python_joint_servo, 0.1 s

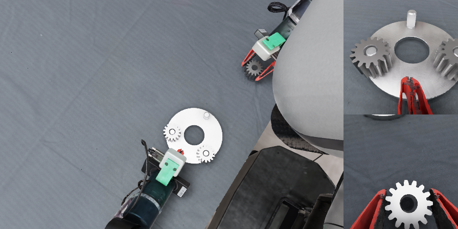R joints -16 101 -36 -66 -25 14, 190 -214 35, 23 67 -71, 94 -33 0, 42. L joints 9 129 -55 25 19 30, 233 66 17, 1 -87 -50, -100 0 -2, 0. Camera 200 150 708, 14 -22 -96, -84 -54 0
right.servo_j([-0.271, 1.767, -0.630, -1.153, -0.439, 0.247])
right.gripper.move(0.042)
left.servo_j([0.163, 2.247, -0.968, 0.436, 0.334, 0.530])
left.gripper.move(0.000)

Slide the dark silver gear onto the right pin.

right.servo_j([-0.209, 1.858, -0.637, -1.063, -0.496, 0.201])
right.gripper.move(0.000)
left.servo_j([0.168, 2.239, -0.974, 0.446, 0.358, 0.521])
